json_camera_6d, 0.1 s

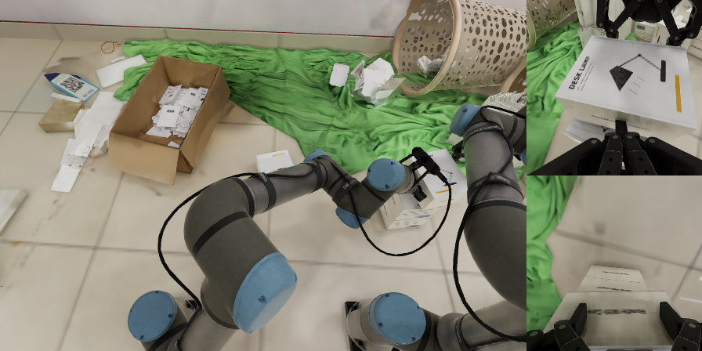R 603 3 961, -20 55 81, 22 83 -51, 88. L 463 26 944, 63 9 77, 46 75 -46, 0. Camera 1048, 0 -53 -85
{"right": {"position": [0.603, 0.003, 0.961], "rotation": [0.955, -0.076, 0.286, 0.220, 0.832, -0.510], "gripper": 0.088}, "left": {"position": [0.463, 0.026, 0.944], "rotation": [0.628, -0.649, -0.429, 0.463, 0.755, -0.465], "gripper": 0.000}}

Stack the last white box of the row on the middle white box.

{"right": {"position": [0.589, 0.006, 0.960], "rotation": [0.963, -0.037, 0.267, 0.175, 0.839, -0.516], "gripper": 0.087}, "left": {"position": [0.450, 0.021, 0.945], "rotation": [0.642, -0.623, -0.446, 0.418, 0.773, -0.478], "gripper": 0.000}}
